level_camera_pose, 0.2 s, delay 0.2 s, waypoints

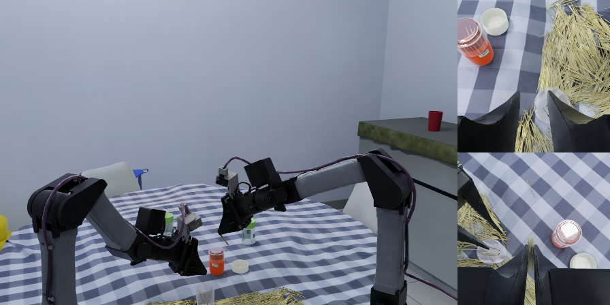R -21 500 1170, -81 46 36, 38 -3 92, 6. L -76 589 1120, 82 34 46, 48 1 -88, 30. Camera 676, 0 23 97, 100 0 0
R495625543419546536538497592006 L481647530582534546548501412030

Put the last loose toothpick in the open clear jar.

R495625542419546535538497592000 L476642537576556533533511406030
